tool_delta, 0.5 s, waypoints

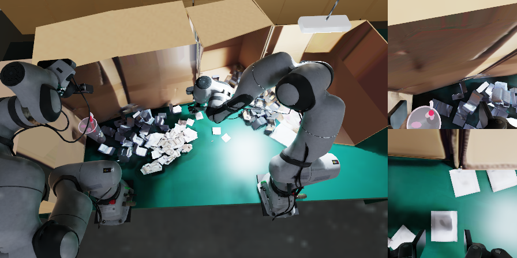R 22 1107 649, -3 99 15, 96 -1 27, 52. L -488 762 550, 0 88 47, 100 -4 7, 89. Camera 1156, -1 90 44, 100 1 0

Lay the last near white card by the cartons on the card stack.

R501496511501498499499
